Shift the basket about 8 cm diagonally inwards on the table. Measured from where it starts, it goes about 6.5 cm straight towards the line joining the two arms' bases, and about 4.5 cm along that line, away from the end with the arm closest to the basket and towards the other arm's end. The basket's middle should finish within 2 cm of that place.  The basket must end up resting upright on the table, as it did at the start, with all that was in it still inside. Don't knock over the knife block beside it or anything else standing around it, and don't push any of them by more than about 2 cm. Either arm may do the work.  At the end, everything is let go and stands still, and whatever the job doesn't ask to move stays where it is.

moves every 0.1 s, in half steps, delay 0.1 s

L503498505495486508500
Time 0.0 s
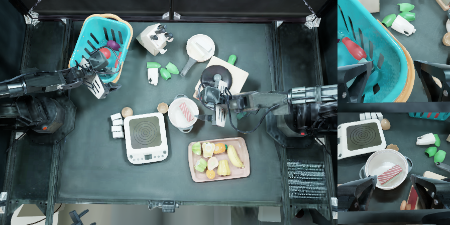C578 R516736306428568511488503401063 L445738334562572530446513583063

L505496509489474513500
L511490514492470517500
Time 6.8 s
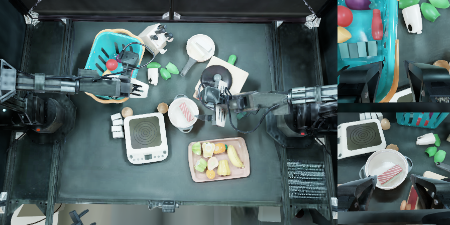C578 R516736306428568511488503401063 L460735324508594533403500523030

L495486503501498502518
L495472496500498500518
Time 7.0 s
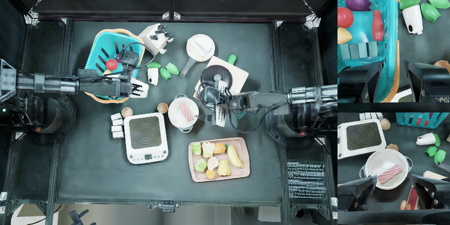C578 R516736306428568511488503401063 L460735324507594533403499523034

L495438484500500500525
L496412470501500497516
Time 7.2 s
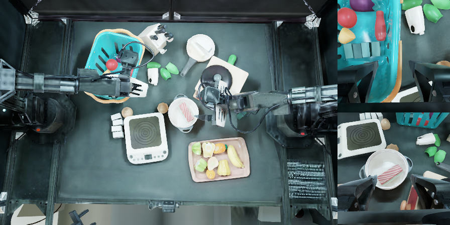C578 R516736306428568511488503401063 L459733324506594533403498522051

L496406463501502497508
L498412462
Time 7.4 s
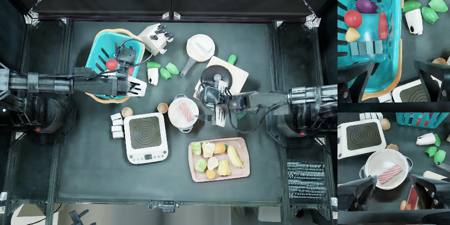C578 R516736306428568511488503401063 L458726322505594534402498522062

L499444475
L502472487
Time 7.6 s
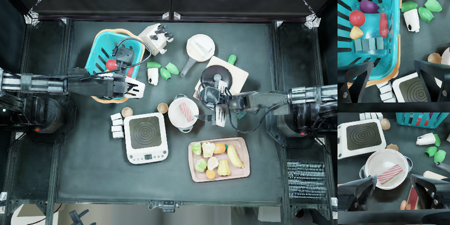C578 R516736306428568511488503401063 L458719320506594534403498522062

L502488492
L503492493
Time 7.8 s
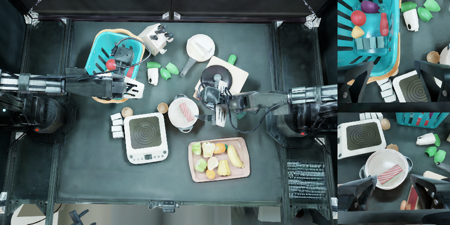C578 R516736306428568511488503401063 L457717319506594534403498523062

L503494493
L501494495
L502494496
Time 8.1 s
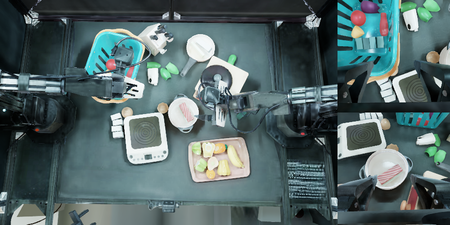C578 R516736306428568511488503401063 L458717319506594534403498523062

L502496496
hold
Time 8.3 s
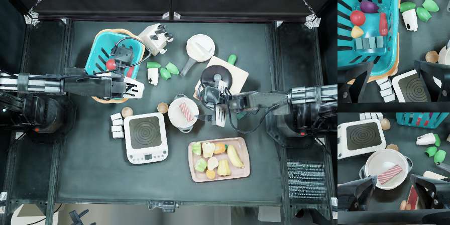C578 R516736306428568511488503401063 L458717319507594534403499523062

hold
hold
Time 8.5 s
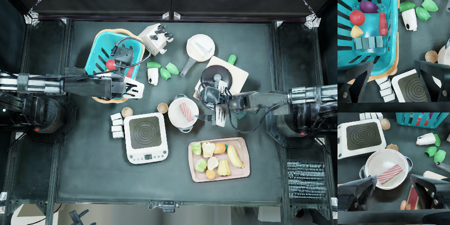C578 R516736306428568511488503401063 L458717319507594534403499523062

hold
hold
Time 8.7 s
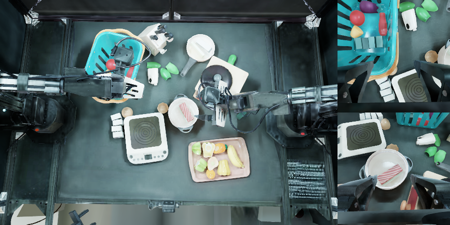C578 R516736306428568511488503401063 L458716319507594534403499523062

hold
hold
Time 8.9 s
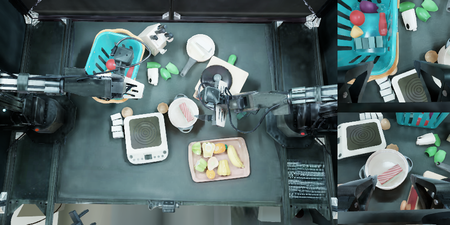C578 R516736306428568511488503401063 L458716319507594534403499523062

hold
hold
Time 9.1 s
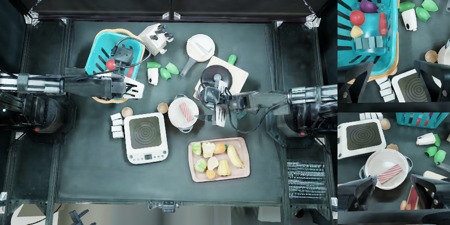C578 R516736306428568511488503401063 L458716319507594534403499523062

hold
hold
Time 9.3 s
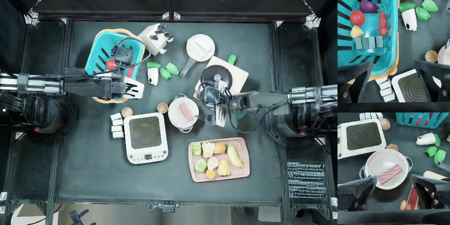C578 R516736306428568511488503401063 L458716319507594534403499523062

hold
hold
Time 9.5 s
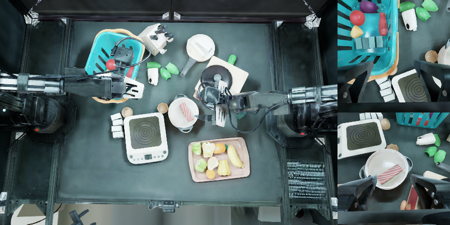C578 R516736306428568511488503401063 L458716319507594534403499523062

done
